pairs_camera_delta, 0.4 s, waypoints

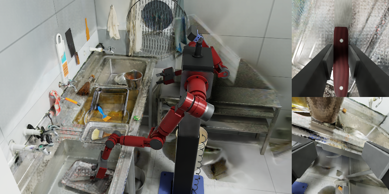R 105 -158 2297, -91 25 32, 0 -78 62, 78. L -304 496 1635, -36 82 44, -9 -50 86, 23. Camera 1364, 0 -83 -56

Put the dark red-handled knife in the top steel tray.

L: position x=+25 y=-146 z=-55 rotation rx=+2.9 ry=+7.9 rz=+6.0 grip=-23
